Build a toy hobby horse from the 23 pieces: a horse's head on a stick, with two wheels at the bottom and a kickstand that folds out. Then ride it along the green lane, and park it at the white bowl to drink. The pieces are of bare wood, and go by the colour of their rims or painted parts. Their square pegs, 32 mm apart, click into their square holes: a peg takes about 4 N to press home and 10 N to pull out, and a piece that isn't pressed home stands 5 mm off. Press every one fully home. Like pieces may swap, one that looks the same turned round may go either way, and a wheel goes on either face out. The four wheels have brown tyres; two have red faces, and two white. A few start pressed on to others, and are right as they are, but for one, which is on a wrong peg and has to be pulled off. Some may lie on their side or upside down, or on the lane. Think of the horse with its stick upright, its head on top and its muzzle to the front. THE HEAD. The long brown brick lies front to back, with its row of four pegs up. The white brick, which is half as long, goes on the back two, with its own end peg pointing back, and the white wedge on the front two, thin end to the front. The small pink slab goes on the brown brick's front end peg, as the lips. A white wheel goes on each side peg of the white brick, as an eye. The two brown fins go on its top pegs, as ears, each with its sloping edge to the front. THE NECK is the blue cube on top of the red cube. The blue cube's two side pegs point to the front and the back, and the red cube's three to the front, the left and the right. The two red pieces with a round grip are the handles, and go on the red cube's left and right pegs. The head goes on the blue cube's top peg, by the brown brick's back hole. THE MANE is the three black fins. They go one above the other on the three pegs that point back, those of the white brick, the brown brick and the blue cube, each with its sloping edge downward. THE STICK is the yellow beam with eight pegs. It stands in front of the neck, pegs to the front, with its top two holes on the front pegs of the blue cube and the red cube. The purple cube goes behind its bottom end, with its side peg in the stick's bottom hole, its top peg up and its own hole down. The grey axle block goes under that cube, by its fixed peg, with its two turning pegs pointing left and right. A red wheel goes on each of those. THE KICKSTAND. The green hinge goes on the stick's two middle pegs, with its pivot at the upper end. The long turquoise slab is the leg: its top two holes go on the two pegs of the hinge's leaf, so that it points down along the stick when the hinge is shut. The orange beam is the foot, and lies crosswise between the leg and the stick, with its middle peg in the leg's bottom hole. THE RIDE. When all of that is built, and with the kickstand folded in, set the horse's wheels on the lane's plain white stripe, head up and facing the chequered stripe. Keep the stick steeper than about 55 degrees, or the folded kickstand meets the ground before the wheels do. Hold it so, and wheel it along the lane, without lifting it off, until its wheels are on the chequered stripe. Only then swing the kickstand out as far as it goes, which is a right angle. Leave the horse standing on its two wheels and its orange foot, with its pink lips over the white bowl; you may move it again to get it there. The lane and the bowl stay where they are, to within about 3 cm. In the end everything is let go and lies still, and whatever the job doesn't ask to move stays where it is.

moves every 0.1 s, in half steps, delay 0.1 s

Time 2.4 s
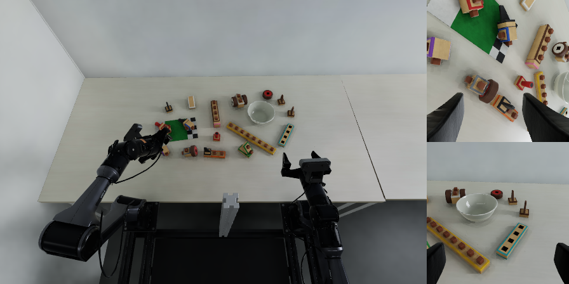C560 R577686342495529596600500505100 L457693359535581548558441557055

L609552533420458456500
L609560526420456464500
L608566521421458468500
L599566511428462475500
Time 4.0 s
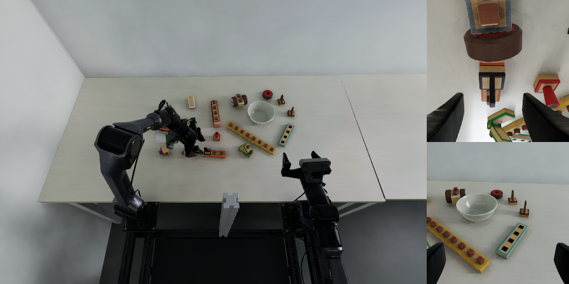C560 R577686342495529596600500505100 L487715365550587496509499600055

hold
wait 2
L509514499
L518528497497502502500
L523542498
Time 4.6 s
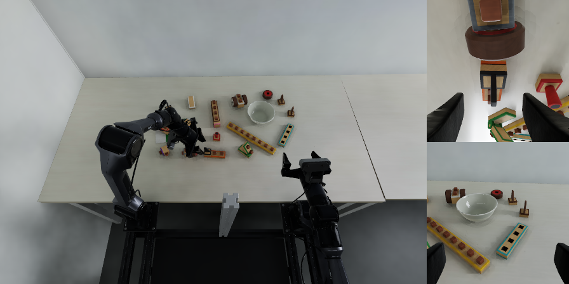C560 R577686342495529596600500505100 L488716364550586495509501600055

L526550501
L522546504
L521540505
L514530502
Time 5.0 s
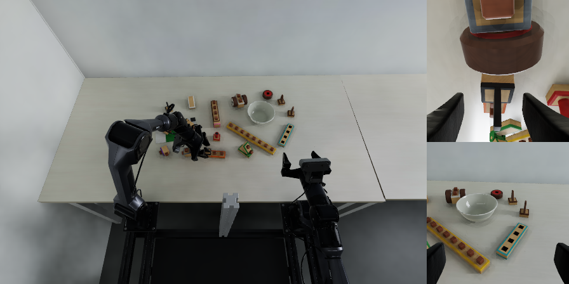C560 R577686342495529596600500505100 L493723364549587493509503600055

L508524501
L503516500
L498510501
L496506501
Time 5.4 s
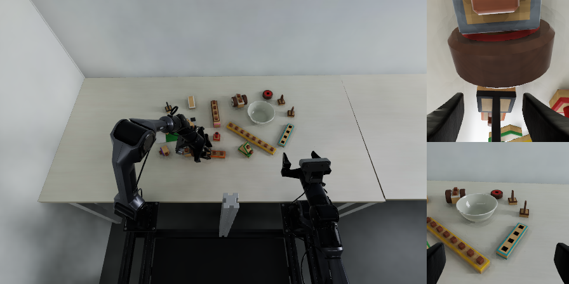C560 R577686342495529596600500505100 L495726364550587494509502600055

L496506501
L496506501
L496504501
L496504498
L496504498
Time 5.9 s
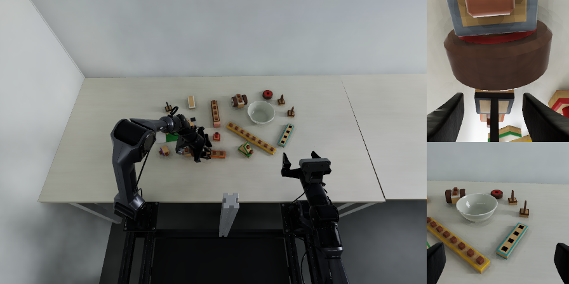C560 R577686342495529596600500505100 L495727364549587494509501600055

hold
hold
hold
L500498500500500500460
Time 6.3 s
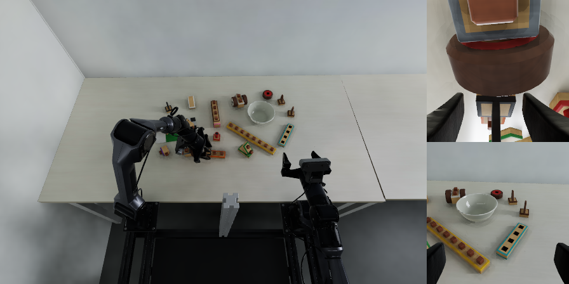C560 R577686342495529596600500505100 L494727364549587494509501600055

L500500500500500500460
L500500500500500500461
L500500500500500500471
L500500500500500500471
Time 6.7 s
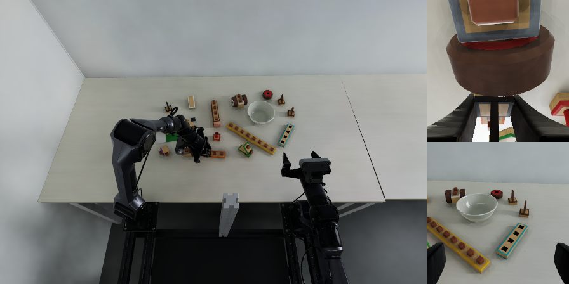C560 R577686342495529596600500505100 L494727364549587494509501600031

L500500500500500500471
R500500500500500500460 L500486500
R500500500497500500460 L501472502
R501492502499500498468 L500442503504502499490
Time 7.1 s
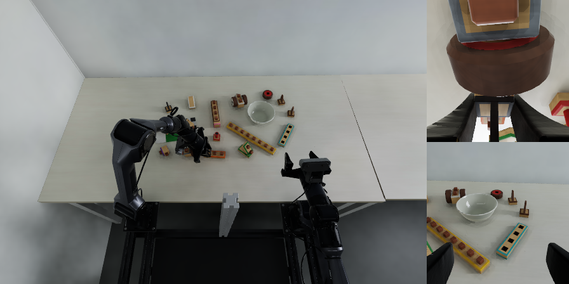C560 R577686342495529596600500505065 L494727364549587494509502600031

R500486503503500498487 L498414504507504500490
R502434506517498490500 L484396516534518503490
R505384511532498482500 L472392527556530507490
R504346512541498475500 L461396535575538513490
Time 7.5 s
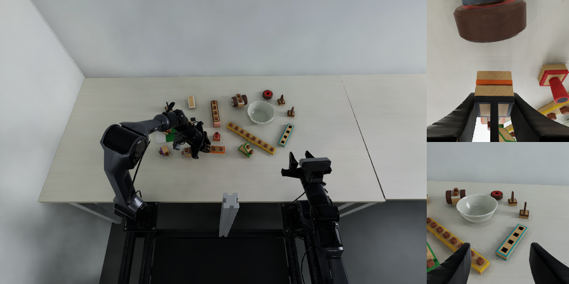C560 R577680343495525597600497506053 L493712365548587503516488598031

R502334513546498472500 L455404540583542517490
R497346510544496469500 L454410545585546523490
R493356507542496465500 L455412547586546527490
R487376509535494463500 L459418549585548533490
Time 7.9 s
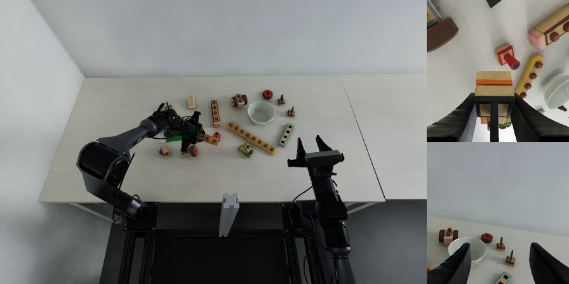C560 R577656345495502600598481505053 L485697371544585531542451576031

R482388513531494464500 L463422548584548536490
R472412520525492463500 L470432551581550541490
R466428524521490461500 L478438552578550545490
R458450530517486458500 L487444551576552549490
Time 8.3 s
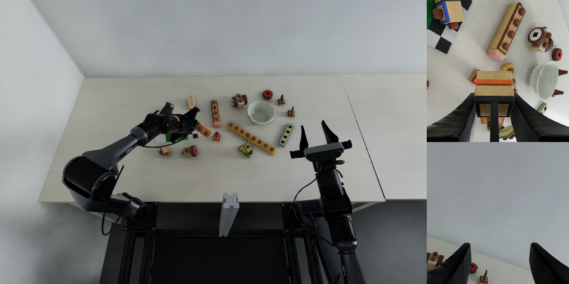C560 R574643348491491599593464505053 L480689378540576551566438542031

R452464532514486458500 L496448550573554551490
R444478532511482460500 L506450543571556552490
R440484533508480460500 L515452536570558553490
R433494530508476460500 L524450527569558552490
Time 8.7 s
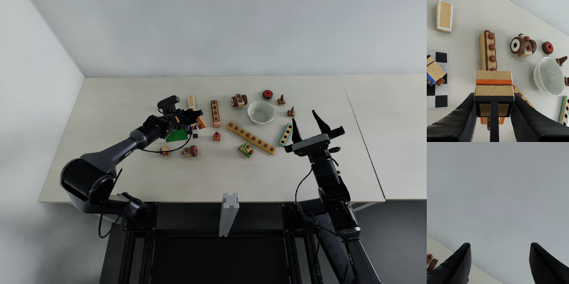C560 R566640354478490597581442513053 L480683385538564567589456490030

R431500527508474460500 L531448520569560552490
R426510523508470463500 L540450508570560551490
R423516520505466465500 L546452499569562549490
R417526515501462467500 L553454485568564547490
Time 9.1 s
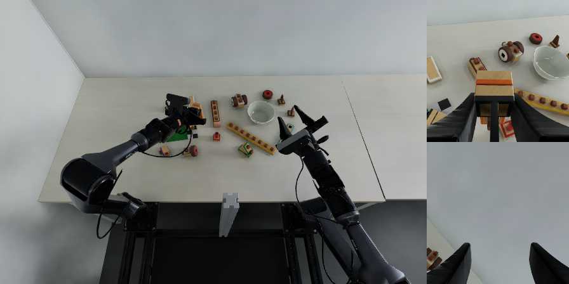C560 R554644358462495592563425522053 L484679387545552573587494450030

R415534509500460468500 L558456474567564546490
R416538503499460471500 L561458462568566545490
R419538496499460471500 L564458452569566542490
R419536489500458473500 L564458438571568538490
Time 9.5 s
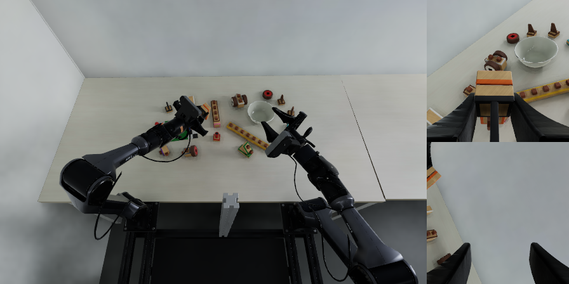C560 R543650359445505583545417534053 L492676383558543570564530429030

R420536483500454473500 L564456428570568536490
R422536477500454476500 L560458416569566532490
R426536472499454478500 L557460408569566527490
R438530471500460483500 L547464410561560520490
